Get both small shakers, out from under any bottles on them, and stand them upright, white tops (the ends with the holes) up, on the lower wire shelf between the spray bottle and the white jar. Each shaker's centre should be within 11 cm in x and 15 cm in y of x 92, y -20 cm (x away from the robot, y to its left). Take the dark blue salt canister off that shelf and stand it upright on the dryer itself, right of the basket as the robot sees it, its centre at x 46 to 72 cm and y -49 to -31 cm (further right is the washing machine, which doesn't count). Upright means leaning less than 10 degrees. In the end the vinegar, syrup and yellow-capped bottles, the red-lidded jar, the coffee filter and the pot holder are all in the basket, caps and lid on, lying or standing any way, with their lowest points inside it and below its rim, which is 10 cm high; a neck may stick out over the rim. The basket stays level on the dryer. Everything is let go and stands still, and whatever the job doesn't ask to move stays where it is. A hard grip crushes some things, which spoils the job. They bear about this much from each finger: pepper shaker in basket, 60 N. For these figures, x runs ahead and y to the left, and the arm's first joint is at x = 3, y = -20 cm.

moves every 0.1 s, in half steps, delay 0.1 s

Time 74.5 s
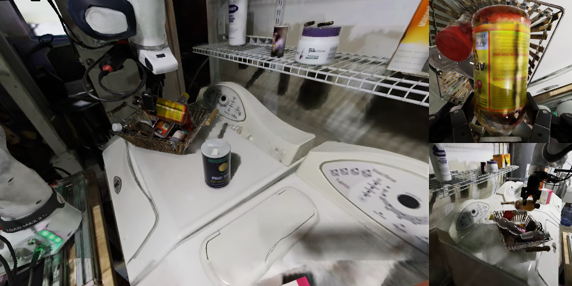C538 R445569386479594526490524403070e359476309

R501508502
R501506502
hold
hold
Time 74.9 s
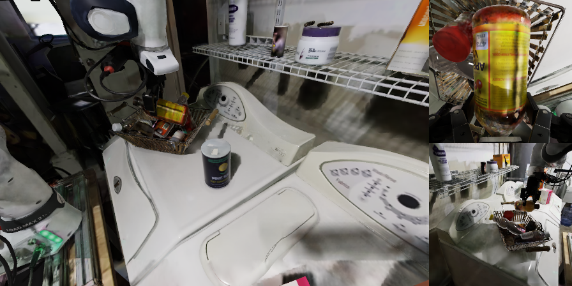C538 R445570386478595524490523403070e359476310

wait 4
R501496478502498496490
R502494457502494496490
R503492428504490495490
R501490408504486495490
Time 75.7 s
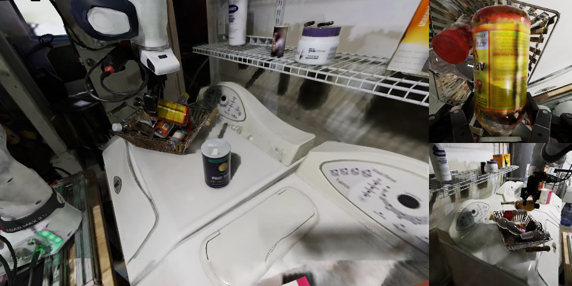C538 R446570384479595524491523403070e359476310

R494488398506486494490
R493490396506484494490
R490492399508482493490
R488496400508482493490
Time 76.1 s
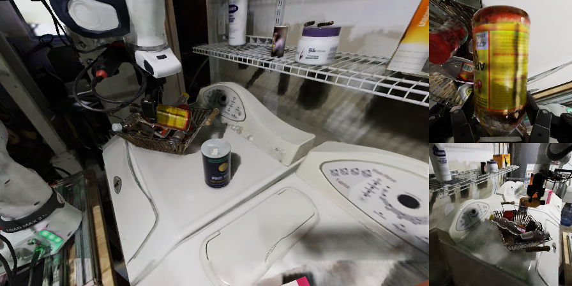C538 R449568369481595523497523403070e355477306

R488498426507486496490
R489504427506484494490
R492508425505480492490
R496512413506478491490
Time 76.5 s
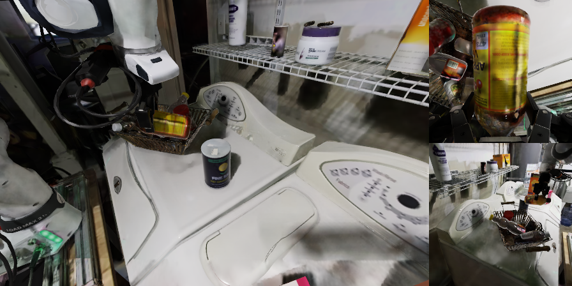C538 R450568356482595524504525403070e351478302

R493510431508482493490
R497516429508482490490
R500524430506478487490
R504532422507476484490
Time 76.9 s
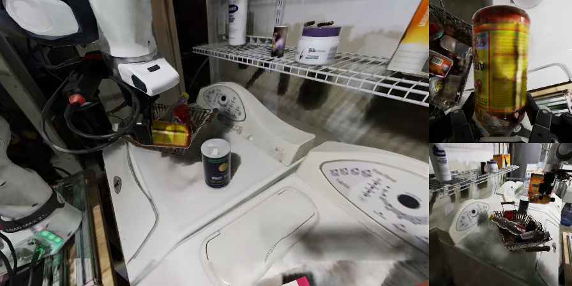C538 R452569344484596523512526404070e349479300

R504528441507480484490
R511540449509478480490
R519552454509476476490
R525566452508472471490
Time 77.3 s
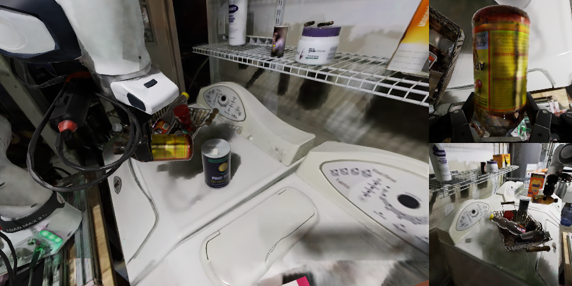C538 R454573333487596523523526406070e347480298

R515552467507478477490
R516558472507478477490
R519566474507478477490
R525576468507476473490
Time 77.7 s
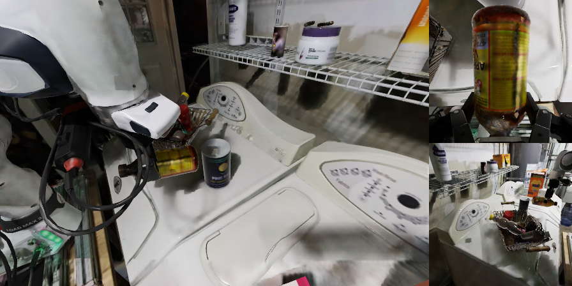C538 R457581326495597524534524409070e347481297

R519590474507478477490
R514594484506482482490
R510588497504486488490
R509564506502490492490
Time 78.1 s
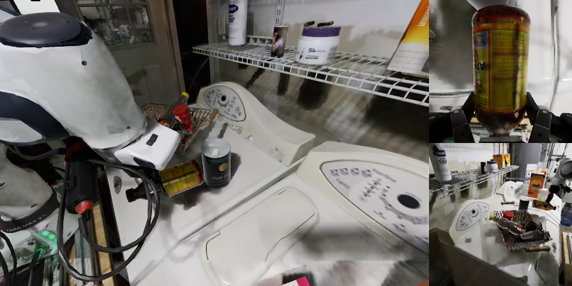C538 R459593319502597526543523413070e349481296

R508554514503492493490
R508546516503494493490
R506544517504494495490
R504540519506496494490
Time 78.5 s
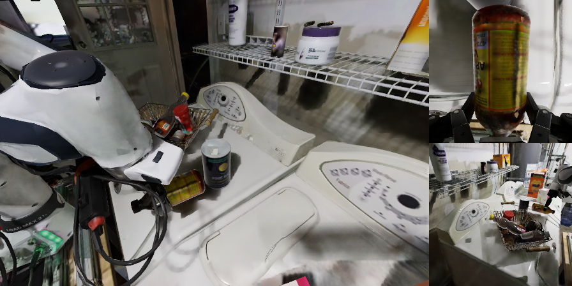C538 R460601319502597525546521414070e355479297

R504536519507496496490
R504526519507498496490
R504522519507498496490
R504522519506498494490
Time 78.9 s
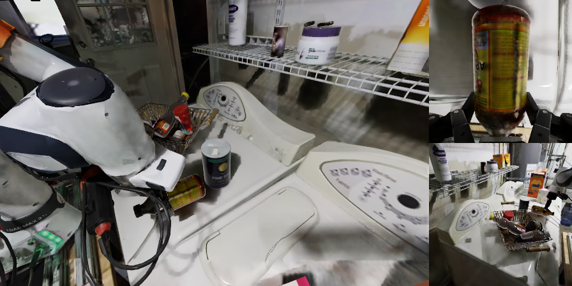C538 R460605319502597524546521414070e358479298

R504524519508498493490
R501526518509498495490
R501522518507498496490
R501516518507498496490
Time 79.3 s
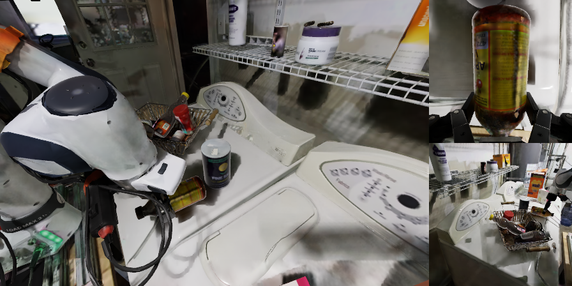C538 R460607319502597525546521414070e360478299

R503510517506498494490
R503508517506498494490
R503506517506498494490
R501506518507498496490
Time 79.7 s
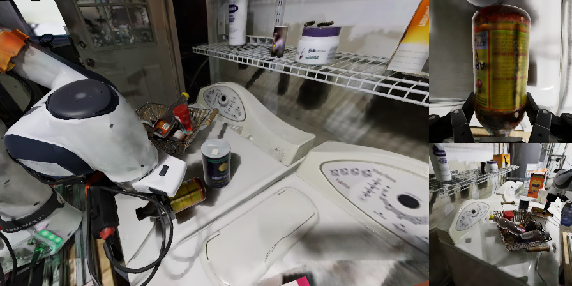C538 R460608319502597524546521414070e361478299

R500506516507498496490
R500504512
R501500506
R499498503
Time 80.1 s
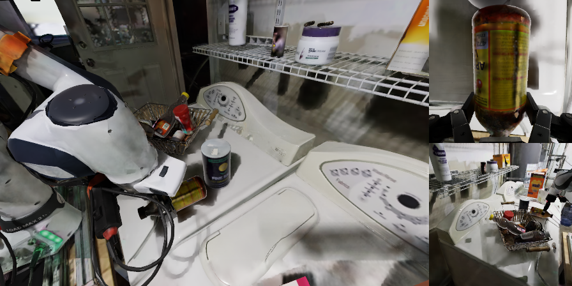C538 R461609320504596527547522415070e362478299

R498498504
R498498504
R498498504
hold
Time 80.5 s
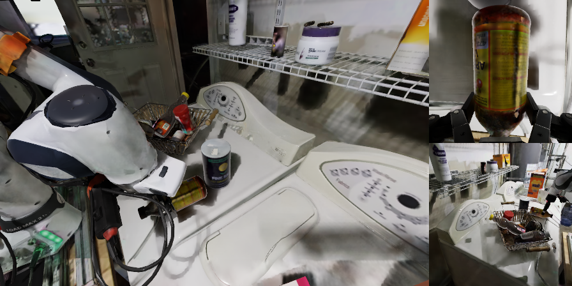C538 R461609320504596527547522415070e362478298

hold
hold
hold
hold
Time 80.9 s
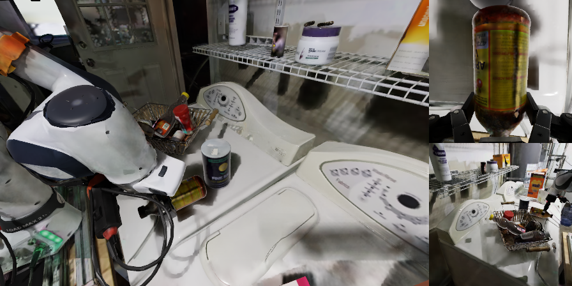C538 R460609321504596527548522415070e361479298

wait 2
R501502497
R501504497
R501508497
R501510497
R501512497
R501516497
R501518497
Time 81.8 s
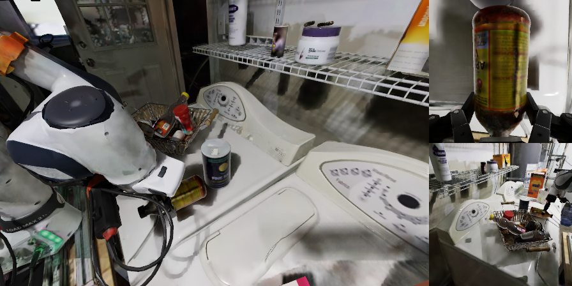C538 R460609321504596528547523415070e361479298

R500500500500500500490
hold
hold
hold
R500500500500500500515
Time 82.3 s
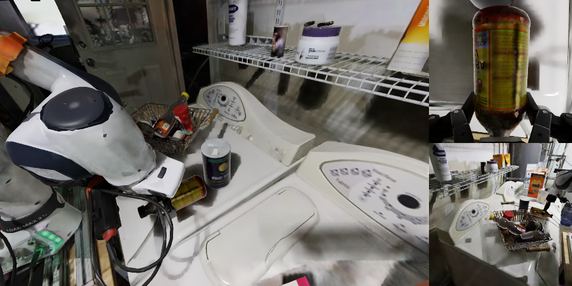C538 R460609321504596529547523415070e361479297

R500500500500500500515
R500500500500500500515
R499502498500500500510
R496506498
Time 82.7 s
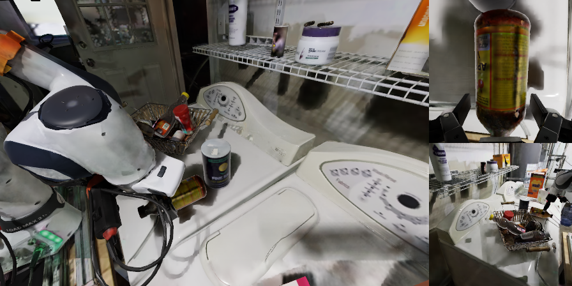C538 R461608321505595529548523415085e361479297

R495508496
R495508496
R495508496
R495508496
R497508495
R499506494
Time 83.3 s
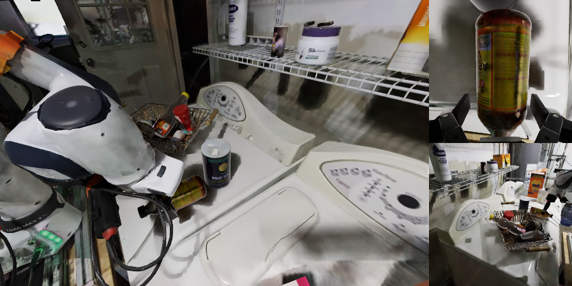C538 R460609322505595530548524415085e361479297

R500504496
R501482490
R501460486
R500420477
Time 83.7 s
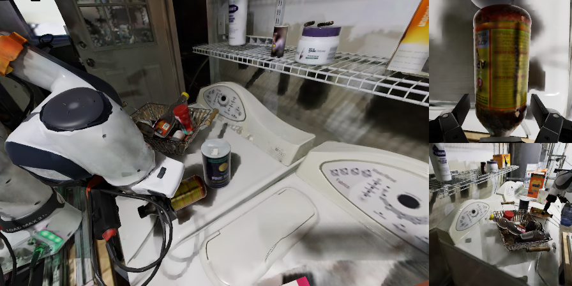C538 R460609321505596529547523415085e360479297

R494386471
R490358492499490503500
R484344517498484504500
R481358558491474505500
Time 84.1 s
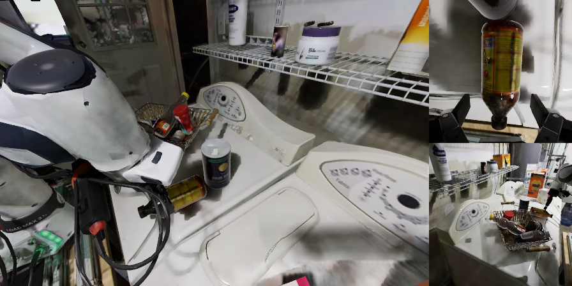C538 R461596319503596529550524417085e353480297

R479378585488466507500
R481408591486466508500
R485432587485468509500
R488444580485470509500
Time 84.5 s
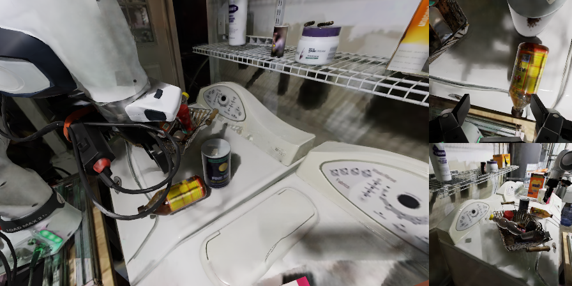C538 R459578332497596526564522426085e347481295

R492460552488480507500
R494468553489480509500
R494474560489478509500
R493474577487474510500
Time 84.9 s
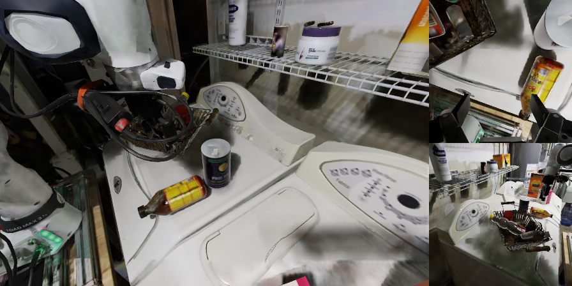C538 R457573343492597521573520435085e350480296

R497480560489480509500
R497490565489478509500
R498498567490476511500
R496502578488472512500
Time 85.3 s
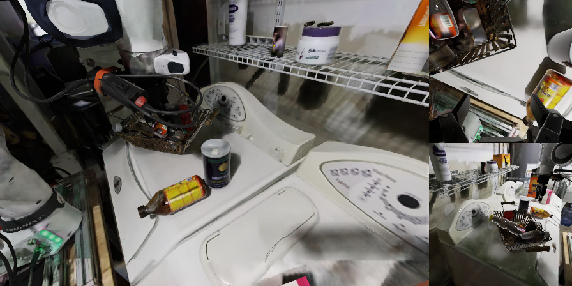C538 R456571354488598516580519443085e356479299

R499500559489478509500
R500510561489478509500
R499516564489476509500
R498522569489474509500
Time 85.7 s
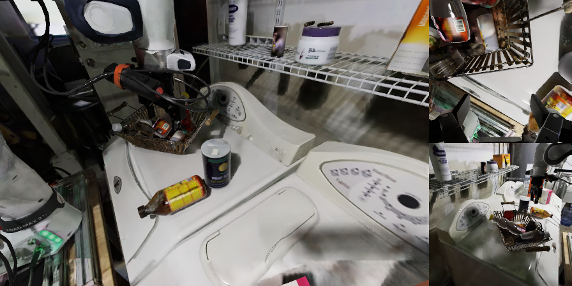C538 R455573365484598511586520453085e363477305

R499514552491482508500
R502516546490484506500
R503516540491486505500
R504514537493488504500
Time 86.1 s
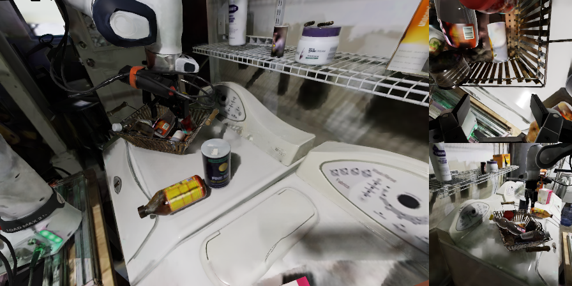C538 R454578373480598506590521462085e369476312

R503512536495490503500
R505508527495492503500
R506506522497494502500
R507506519
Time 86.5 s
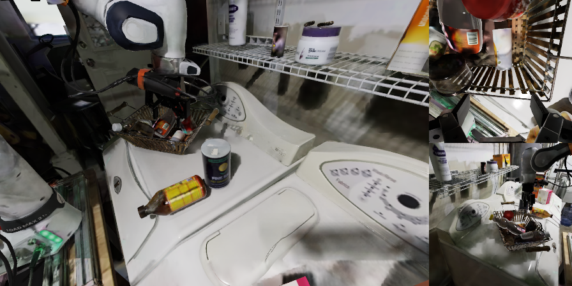C538 R454581378478597503592522467085e372475317

R506506517498496501500
R506506517
R507506519497496499500
R507506519
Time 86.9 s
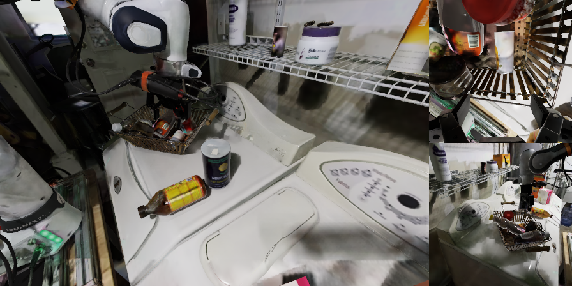C538 R454583380477597502592523469085e374475319

R508502516
R507498512
R508494509
R507492508
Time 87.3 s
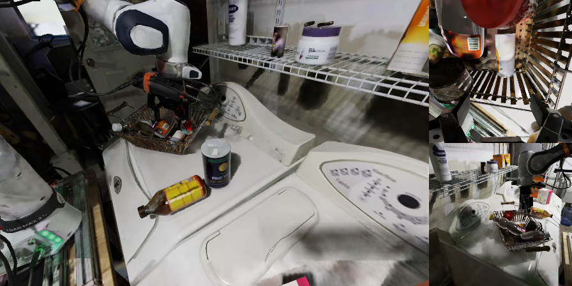C538 R453584381476597501593523470085e374476321

R507492508
R507492508
R506494506
R504496502
hold
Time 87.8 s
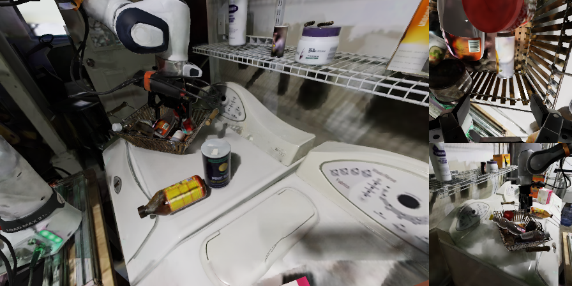C538 R454583382477597501593522470085e375476321

hold
R501502497
R501500497
hold
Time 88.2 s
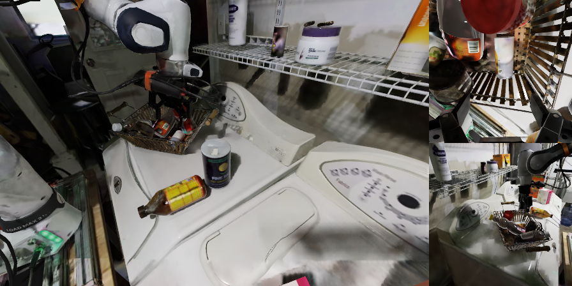C538 R454583382477597501593522470085e375476321

hold
hold
hold
R496518505498498501472
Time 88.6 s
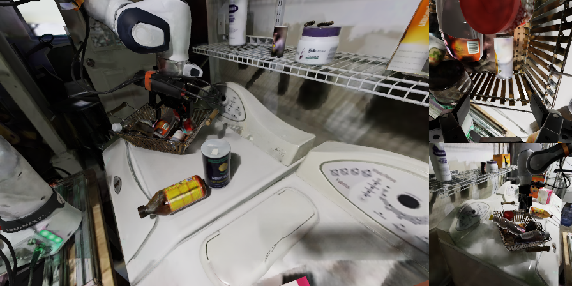C538 R455583382477597501593522469085e375476322

R496536512498496501471
R495560522498494501474
R495578531498492501484
R493584530500494500494
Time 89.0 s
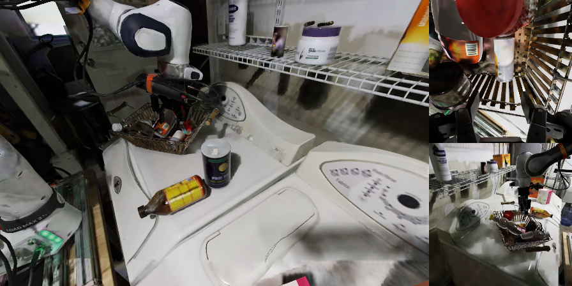C538 R454587384477597499593522470060e377476324

R493584527503494501500
R494576520503494501500
R493564516504494500500
R495546510504496500500
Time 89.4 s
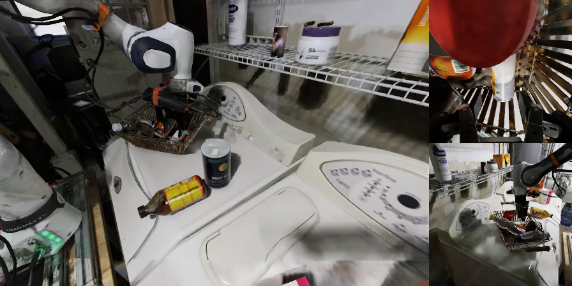C538 R454599387477597497593521471057e381477332

R492538510504496500500
R492532510507496500500
R492532510507496500500
R492530510507496500500
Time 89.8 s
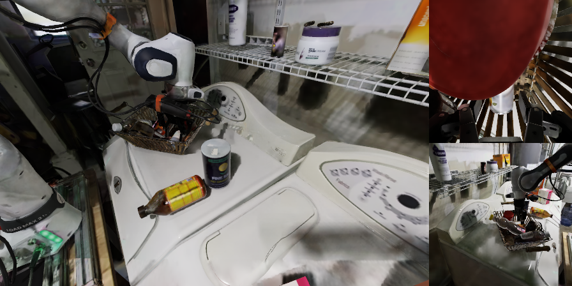C538 R454604388477597496593521471057e382478335

R492524507504496500500
R492522507
R492522507504498500500
R492524507506498499500
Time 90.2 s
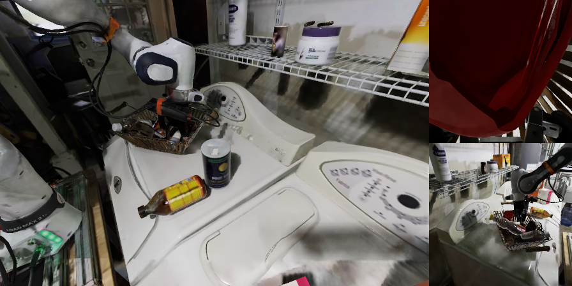C538 R453607389477597496593521471057e383479337

R492524507507498500500
R491520505505496501500
R491514505505496501500
R493510504504496500500
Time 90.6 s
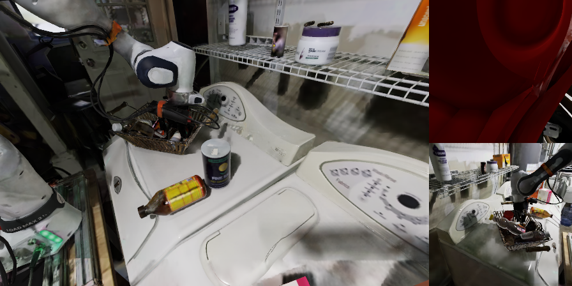C538 R453609389476597496593522471057e384479338

R493508504506496499500
R493506504506496499500
R493508504506496499500
R492506502
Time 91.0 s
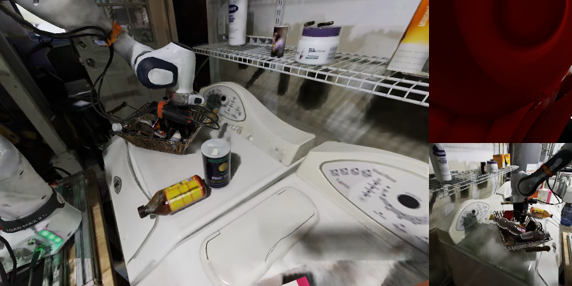C538 R453610390477597497594521472057e384479339

R495504499
R496500498
R500496496
R501494497
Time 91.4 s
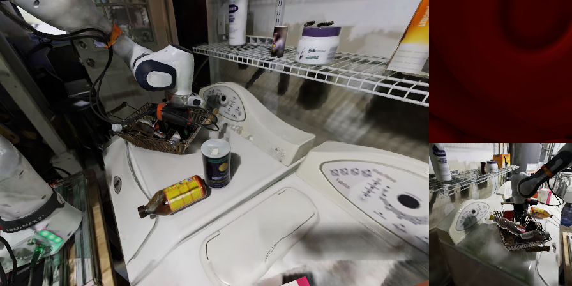C538 R452611390477597498594522473057e384479339

R499494498
R498494501
R496496500
hold
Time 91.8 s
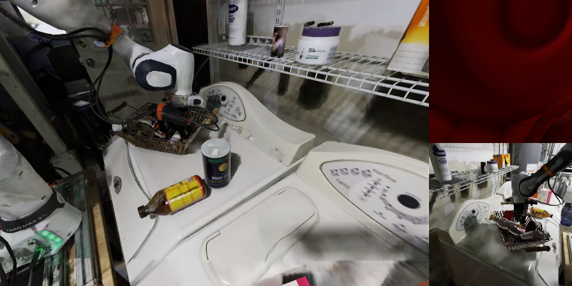C538 R453610390477597499594522473057e384479338

hold
hold
R502500499498502501460
R502500499498502501460
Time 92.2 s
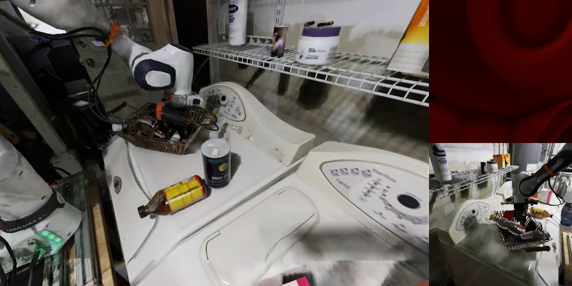C538 R452610390477597499594522473055e384479338

R502500499498502501460
R502500499498502501460
R501500502498502501460
R501500502498502501460
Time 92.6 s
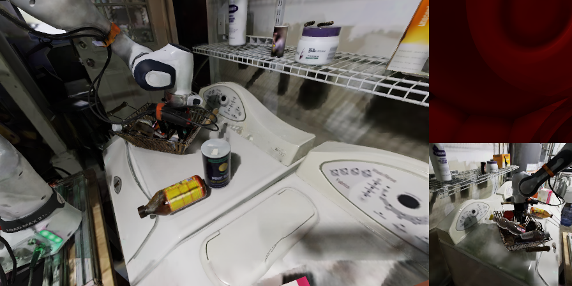C538 R452610390477597499594522473042e384479338

R501500502498502501460
R501500502
R501500502
R502500499
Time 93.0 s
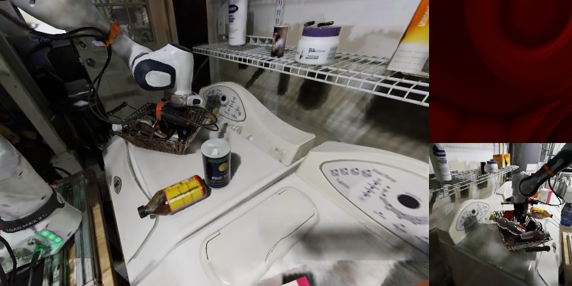C538 R452610390477597499594522473042e384479338

R502500499
R502484496
R503466493
R507434489
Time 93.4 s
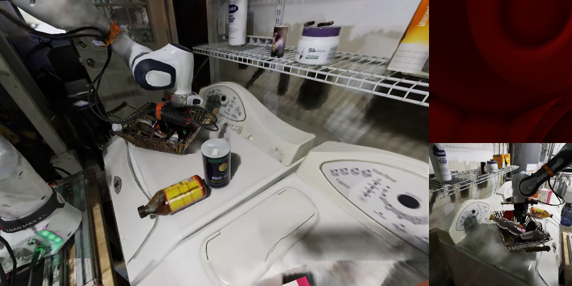C538 R452610390476597499593522472042e383479337

R509404480
R511378472
R510364466
R507368465
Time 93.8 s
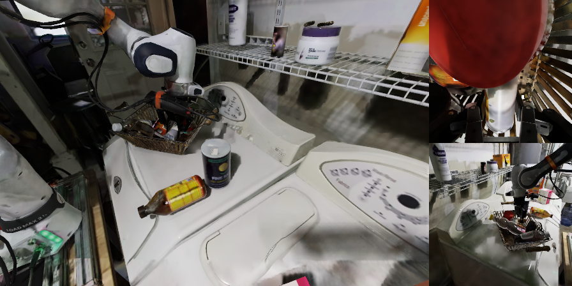C538 R453598389475597499593524472042e381477333

R505380466
R505402469
R505420474
R504450479
